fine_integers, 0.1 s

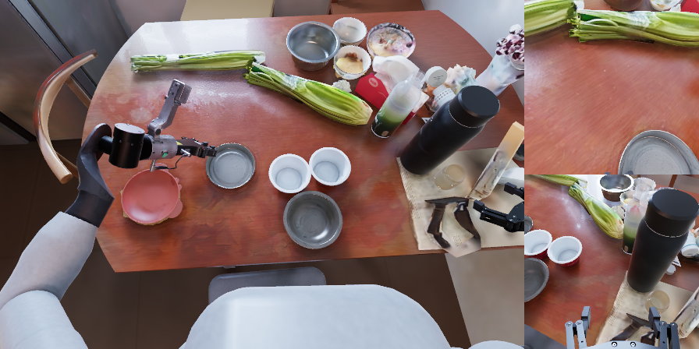R 251 -432 261, 75 30 -59, 37 -93 0, 71. L 518 144 49, 34 -55 -76, -62 -74 25, 20. Camera 117 26 822, 37 -3 -93, -9 -100 0
25068,-43220,26107,-26075,-4982,-13288,7060,51830,14359,4928,24735,-7837,7218,2029

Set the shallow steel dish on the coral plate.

25068,-43220,26107,-26075,-4982,-13288,7060,51804,14167,5103,24700,-7880,7229,2080
